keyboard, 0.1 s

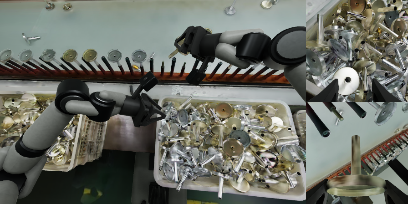R 80 356 301, -53 64 56, -79 -61 -5, 63. L -4 412 94, 79 61 -5, 36 -53 -76, 37. Base. Camera 651, -6 95 30, 100 7 0

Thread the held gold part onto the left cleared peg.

R> d5 f4 w1 q1 l4 x18 L> d5 f15 s13 i1 e2 j3
